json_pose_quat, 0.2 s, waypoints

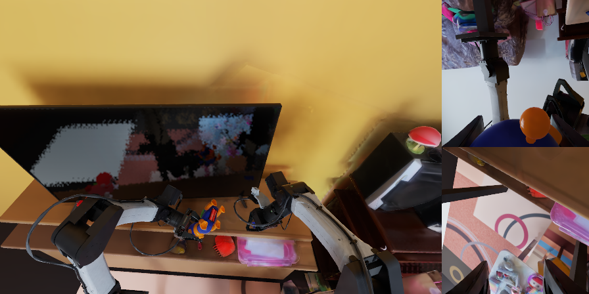R 233 -148 145, -8 49 -87, 40 -78 -48, 42. L 215 37 101, -31 -92 -22, 94 -34 9, 51. Camera -57 -34 836, 70 3 -71, 6 -100 2
{"right": {"position": [0.233, -0.148, 0.145], "rotation": [0.255, -0.944, -0.209, -0.013], "gripper": 0.042}, "left": {"position": [0.215, 0.037, 0.101], "rotation": [0.388, 0.656, 0.425, -0.488], "gripper": 0.051}}

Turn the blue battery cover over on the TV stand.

{"right": {"position": [0.264, -0.188, 0.123], "rotation": [0.301, -0.858, -0.403, -0.099]}, "left": {"position": [0.214, 0.038, 0.100], "rotation": [0.385, 0.654, 0.426, -0.492], "gripper": 0.014}}
